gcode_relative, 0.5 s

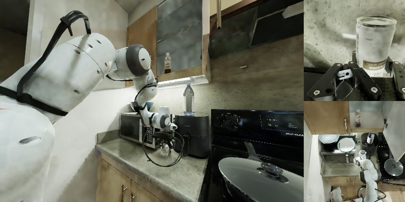R 682 -73 21, 20 -1 -98, 2 100 0, 53. Camera -29 -287 359, 90 44 6, 44 -90 1

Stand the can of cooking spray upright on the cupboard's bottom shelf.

G91 G1 X-8.4 Y2.1 Z13.0 A0.0 B0.0 C0.0 S13.3
